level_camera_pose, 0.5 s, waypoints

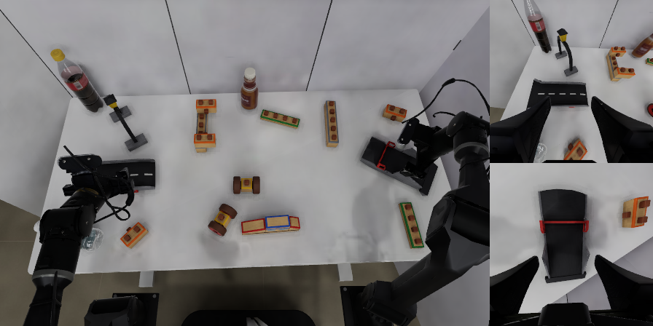R 478 777 387, -3 99 17, 53 -13 84, 99. L -324 670 290, -8 69 72, 99 1 10, 68. Camera 852, 0 90 43, 100 0 0
R620694347497599517553487584099 L419668323492569572599501510068

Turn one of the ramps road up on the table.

R618708348493599508553497585100 L419668323492569572599500510068
